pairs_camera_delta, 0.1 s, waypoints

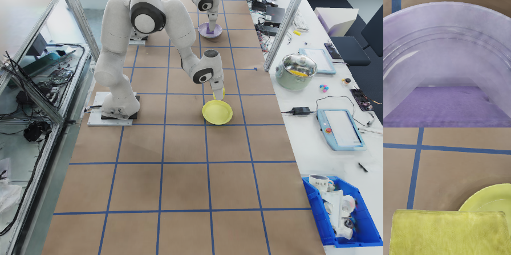R 158 -214 1218, 22 51 83, 8 84 -54, 52. L 153 -807 1657, -3 53 85, 2 85 -53, 50. Camera 1010, 3 -53 -85

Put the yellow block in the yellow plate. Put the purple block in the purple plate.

R: position x=-10 y=+37 z=-35 rotation rx=+0.9 ry=-0.2 rz=-0.7 grip=-3 | L: position x=+0 y=+0 z=+0 rotation rx=+0.1 ry=+0.1 rz=+0.2 grip=-3
